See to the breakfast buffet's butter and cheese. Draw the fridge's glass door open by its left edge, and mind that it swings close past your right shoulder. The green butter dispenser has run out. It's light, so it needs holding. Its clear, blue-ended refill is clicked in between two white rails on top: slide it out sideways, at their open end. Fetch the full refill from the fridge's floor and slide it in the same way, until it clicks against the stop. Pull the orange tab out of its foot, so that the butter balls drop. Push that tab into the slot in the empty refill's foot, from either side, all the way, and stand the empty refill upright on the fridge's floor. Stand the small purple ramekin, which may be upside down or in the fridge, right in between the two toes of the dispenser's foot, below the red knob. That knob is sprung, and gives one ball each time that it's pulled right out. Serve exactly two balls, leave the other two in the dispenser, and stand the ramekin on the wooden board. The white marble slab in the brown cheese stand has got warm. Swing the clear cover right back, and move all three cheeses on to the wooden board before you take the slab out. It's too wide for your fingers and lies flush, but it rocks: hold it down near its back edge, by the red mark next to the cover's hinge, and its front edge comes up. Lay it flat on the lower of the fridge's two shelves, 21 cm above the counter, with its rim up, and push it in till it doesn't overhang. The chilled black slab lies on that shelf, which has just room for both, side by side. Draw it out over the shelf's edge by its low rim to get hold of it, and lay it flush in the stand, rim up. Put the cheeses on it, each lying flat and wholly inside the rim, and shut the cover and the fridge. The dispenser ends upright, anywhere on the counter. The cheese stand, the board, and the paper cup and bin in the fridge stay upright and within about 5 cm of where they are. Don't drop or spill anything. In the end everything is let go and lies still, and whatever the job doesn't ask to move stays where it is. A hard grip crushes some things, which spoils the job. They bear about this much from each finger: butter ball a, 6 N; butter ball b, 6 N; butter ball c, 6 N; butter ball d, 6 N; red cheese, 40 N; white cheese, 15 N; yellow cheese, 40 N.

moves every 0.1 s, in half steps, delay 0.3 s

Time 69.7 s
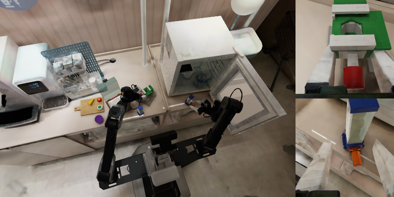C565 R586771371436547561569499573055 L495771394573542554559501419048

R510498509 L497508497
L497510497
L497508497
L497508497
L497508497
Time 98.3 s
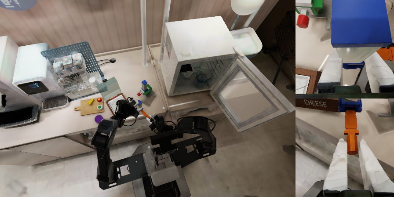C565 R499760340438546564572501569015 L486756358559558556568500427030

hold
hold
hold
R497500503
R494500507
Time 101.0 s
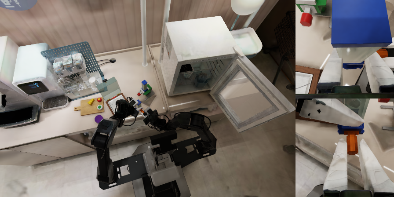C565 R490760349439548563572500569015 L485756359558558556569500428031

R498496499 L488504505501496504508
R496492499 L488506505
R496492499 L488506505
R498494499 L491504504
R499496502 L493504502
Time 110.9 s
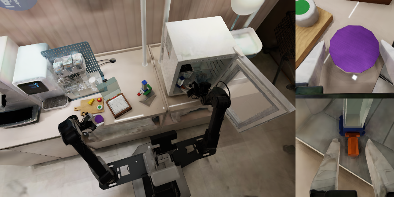C565 R570768405443552564574499567034 L409782343561556557568500427079

L504500501500500500469
L502500499498500499481
L502500499498500499488
L500500500500500500488
L500500500500500500488
hold
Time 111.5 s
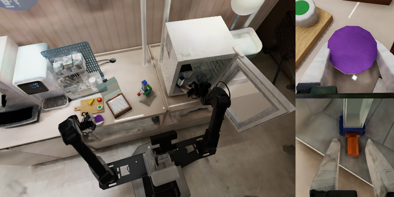C565 R570768405443552564574499567034 L409782343561556557568500427061

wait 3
R506494493 L500488500
R512488487 L500474500
R522474473 L513454499505506505490
R534464462 L520438503511514511490
R519460433485498508500 L545438502517528519490
R499460406469494516500 L561448498524538525490
R479462390457492521500 L573452498526542526490
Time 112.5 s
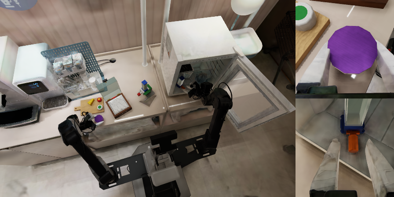C565 R572765402443552564574499567034 L411778342561557555566501425061

R467462387452492522500 L574452496524542525490
R449464401448492521507 L574452496524544525490
R436462416448492517507 L574452496525544528490
R418462429446490514513 L575452498525542528490
R409460437447490512510 L575450498526542526490
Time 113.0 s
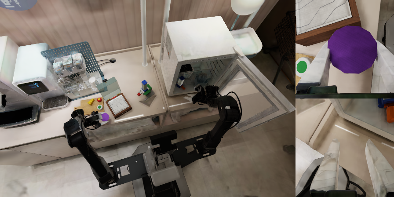C565 R569757378431560542568533566035 L426767341565562544534529410061

R404460442447490510514 L576452496526544526490
R403460444447488510509 L573452498526544526490
R403462444447488512513 L575450498526544526490
R406468443445490512509 L575450498528544526490
R406470443443490509514 L575450498528544526490
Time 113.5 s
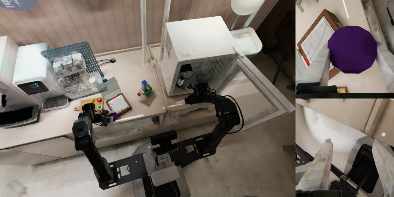C565 R551749362423563511560565546053 L442758340564569534495548412061

R406468443445488510510 L575450498526544526490
R400468456446488508512 L577450499526544526490
R396470465446488506507 L577450499528544525490
R386474483449488503500 L577448499528546525490
R381476494451488499500 L575450498526544526490
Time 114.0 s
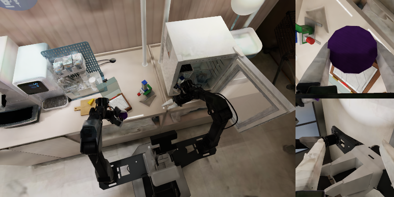C565 R526739348417549474549587507076 L461748339556579525447557437061

R387478504457488498500 L569454498523538521490
R398480509463488498500 L563462499520534518490
R429488507475492499500 L541474501513524512490
R453494506485494500500 L529482502509516507490
R479498500494498500500 L512492503505506504490
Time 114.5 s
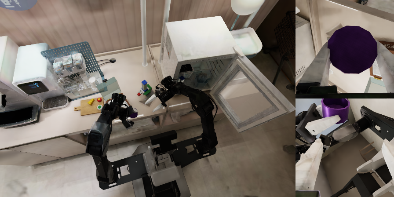C565 R501732345419533451549583475081 L477739338547585523420552470061

R491496502 L505494504
R499500498 L501496502
L501496504
L501498502
L501496502
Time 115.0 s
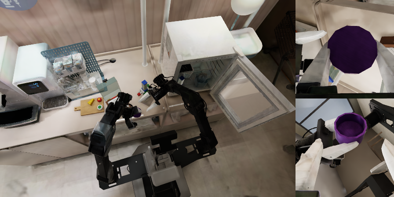C565 R491730346421526444551579466081 L483735337543587523414547483061

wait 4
R490502491
R482506483
R465512468
R455516460500498500500
R452518457
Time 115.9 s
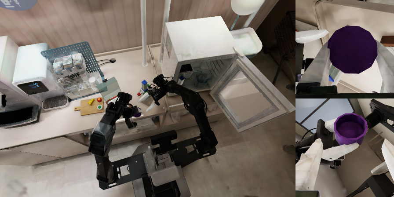C565 R490730345421526444551579465081 L483735337544587523414548483061

R456518463
R475512478502498501467
R492508492502498501467
R499506502500500500479
R501504504500502500489
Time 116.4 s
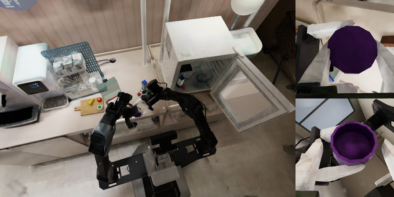C565 R480733337422526443551579466075 L483735337544587523414548483061

R501504504500502500489
R501504504501500498489
R499504502
hold
R499504502
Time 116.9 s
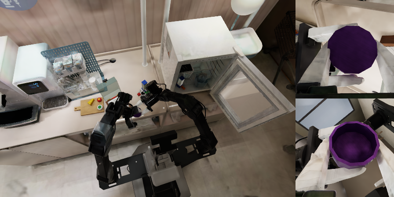C565 R479733336422525443550580466060 L483735337543587523413547483061

R499504502
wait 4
L500500500499500498522
L500500500499500498522
L498500501500500500516
R503490497 L498502501
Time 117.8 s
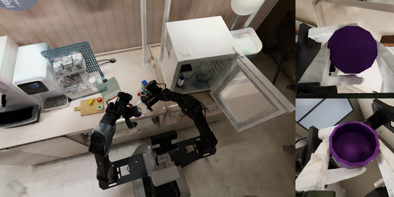C565 R479734336422526443551580467060 L483735337544587523414548483063

R503486497 L492492498
R502488499 L487482494
R500492500 L476456489
L467438485
L472444490
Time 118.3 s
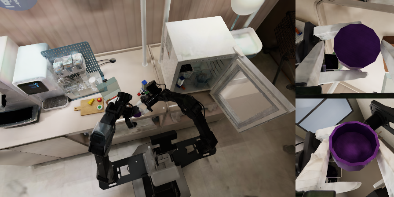C565 R479735336422527443552579466060 L483734337544587523414548484081

L481462495
L490484497
L496496501
hold
hold
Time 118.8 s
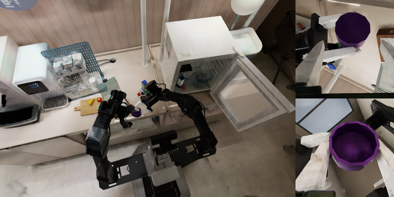C565 R479734336422527443551579466060 L477723334544587524414548484081

L498504499
L498504499
L500504500
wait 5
R508508502507504498490 L498502506495496495500
R515514504512508493490 L499504510492490492500
R534524505526514482490 L494508528486478484500
R543534508538518475490 L496508538480468476500
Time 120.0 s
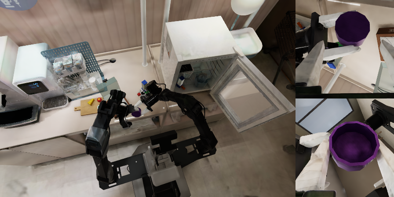C565 R479734336422527444551579467060 L477723334545586523414549483081

R545534510543518473490 L491510547476462473493
R540538511543518473490 L492510550477462471493
R529542514543518471490 L492510550477462471491
R520542516545516471490 L490510549477462471495
R510538524547514472490 L490512549477462471494
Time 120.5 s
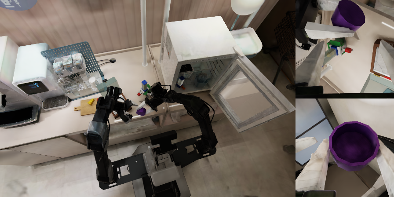C565 R486741340422551464559578480060 L477724340554581521429558459079

R508538525545514471490 L490512549477462471495
R505538526545516471490 L493512548475462470493
R505540526547516474490 L493512546475462470495
R503544526547514472490 L492512545477462471494
R506548524546514469490 L492512545477462471500
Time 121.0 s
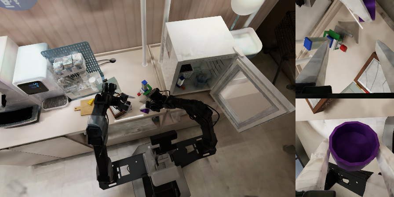C565 R493752349439579508579561498060 L476726353568568526470558424067

R504550524544516469490 L492512545477464471494
R504548524545516471490 L493514546477464471495
R498548529546514469490 L492514545477462471493
R493546531546514469490 L494514544477462471495
R481548538544516469490 L494512544477464471494
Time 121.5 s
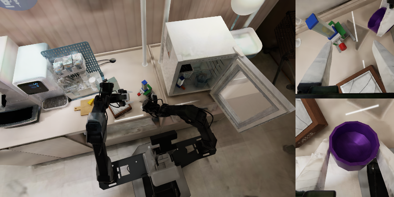C565 R495760357462580546591540505060 L475728363574557535510543410059

R471546544546516469490 L494512544477464471500
R465544551542512470490 L493512540480468476494
R465544552539512473490 L495512534483472481500
R473534559525508486490 L495508524489482487500
R483528560512504495490 L500504515494490492500
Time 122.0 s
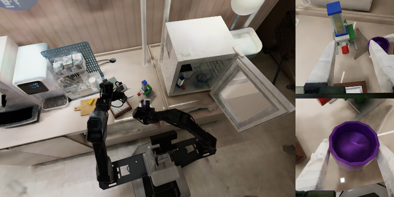C565 R494770369494558581600509501060 L473731376574545550551512415049

R498512553506504500490 L500502506497494495500
R501506542
R500504516
R499504504
hold
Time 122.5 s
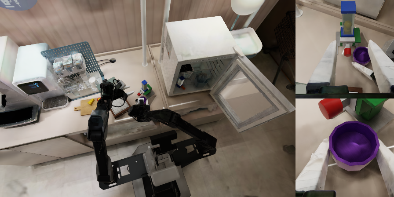C565 R489777382503546589600498498060 L472732380571542556562500422046

hold
R494506513
R491510526
R488510542
R490512549
R492512543
